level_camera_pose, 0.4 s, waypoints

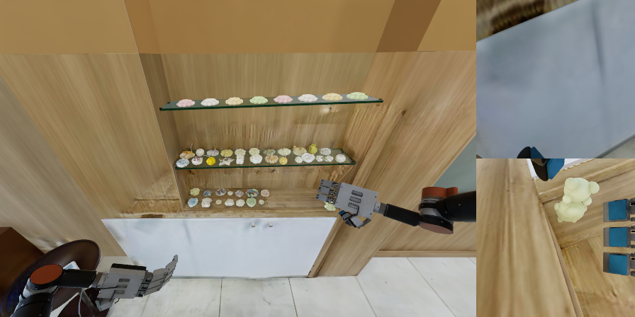R 438 574 507, 37 71 60, 51 38 -77, 66, tips -101 -55 142, -116 -135 144, -89 -153 141, -63 -170 138. L -426 765 342, -27 37 89, 96 4 27, 145, tips -105 36 147, -157 205 127, -127 222 126, -95 235 127. Base. Camera 691, 0 53 85, 100 1 0
R609644377537571560551538423066t500500500i500500500m500500500r500500500 L394691336473537589596504527145t500500500i500500500m500500500r500500500 B500500500

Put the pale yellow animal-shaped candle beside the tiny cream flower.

R609650382538572558549538421069t500499500i500501500m500501500r500501500 L394691336473537589596504527144
